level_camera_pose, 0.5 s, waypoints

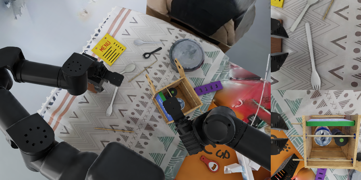R 214 846 35, 21 97 11, 85 -24 47, 19. L -156 981 243, 0 100 1, -43 1 -90, 34. Camera 1035, 0 98 21, 100 0 0
R553712259521597511585476547019 L461745311500600501457501410034

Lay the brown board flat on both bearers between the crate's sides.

R554711259522597512585475547020 L460756312500600500456500410036
